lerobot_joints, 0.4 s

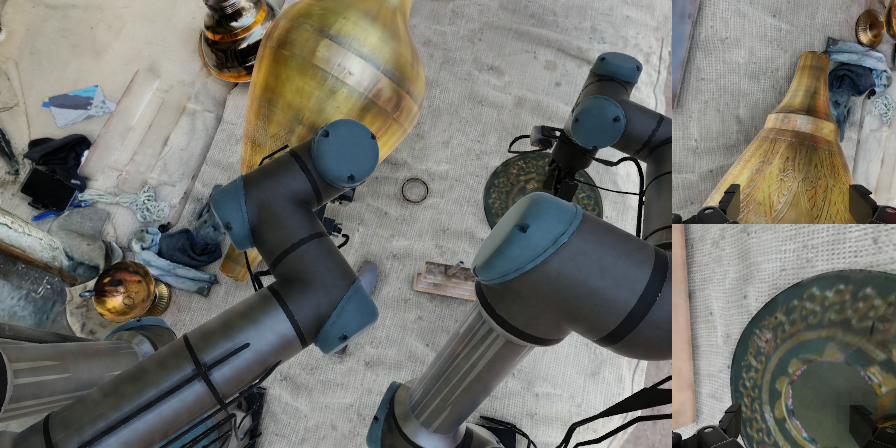R joints 66 -55 85 -93 -99 75, 540 -386 55, -47 4 -88, 87 -11 -47, 87. L joints 41 -100 110 -93 -69 -43, 425 111 272, 20 32 -93, 8 94 34, 87. Camera 131 -29 1030, 30 9 -95, 13 -99 -5
{"right_j1.pos": 66.0, "right_j2.pos": -55.3, "right_j3.pos": 85.3, "right_j4.pos": -92.8, "right_j5.pos": -98.6, "right_j6.pos": 75.4, "right_grip.pos": 100, "left_j1.pos": 41.3, "left_j2.pos": -99.7, "left_j3.pos": 109.8, "left_j4.pos": -93.5, "left_j5.pos": -69.1, "left_j6.pos": -43.2, "left_grip.pos": 99}

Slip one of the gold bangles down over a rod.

{"right_j1.pos": 61.8, "right_j2.pos": -58.3, "right_j3.pos": 97.0, "right_j4.pos": -128.6, "right_j5.pos": -89.9, "right_j6.pos": 70.1, "right_grip.pos": 100, "left_j1.pos": 41.3, "left_j2.pos": -99.7, "left_j3.pos": 109.8, "left_j4.pos": -93.5, "left_j5.pos": -69.1, "left_j6.pos": -43.2, "left_grip.pos": 99}
